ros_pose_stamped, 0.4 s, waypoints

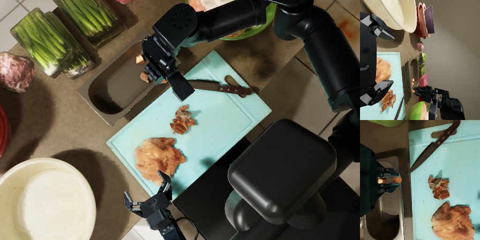R 457 -44 102, 5 0 -100, 7 100 1, 16. L 260 222 139, 96 -16 -24, -17 -99 -1, 107. Camera 206 108 1012, 11 -11 -99, -68 -73 0
right_pose: {position: {x: 0.4572, y: -0.0440, z: 0.1018}, orientation: {x: 0.035, y: 0.999, z: 0.003, w: 0.025}}
right_gripper: {position: 0.0162}
left_pose: {position: {x: 0.2597, y: 0.2217, z: 0.1390}, orientation: {x: 0.785, y: -0.072, z: 0.614, w: 0.048}}
left_gripper: {position: 0.1066}

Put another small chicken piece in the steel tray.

right_pose: {position: {x: 0.5106, y: -0.0506, z: 0.0808}, orientation: {x: -0.008, y: 0.999, z: 0.002, w: 0.037}}
right_gripper: {position: 0.0112}
